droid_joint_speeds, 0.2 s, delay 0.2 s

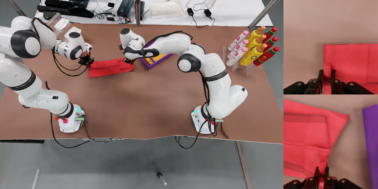R joints 37 59 25 -64 -23 113 37, 453 62 57, -2 -7 -100, 44 -90 5, 11. L joints -7 10 -5 -148 13 154 -37, 425 454 51, -3 10 -100, 24 -97 -10, 12. Camera -245 -20 1088, 36 -1 -93, 1 -100 1

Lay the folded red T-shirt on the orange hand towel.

[0.00, 0.00, 0.01, 0.00, -0.01, 0.00, 0.00, 0.99, 0.00, -0.01, 0.00, 0.00, 0.00, 0.00, 0.00, 1.00]
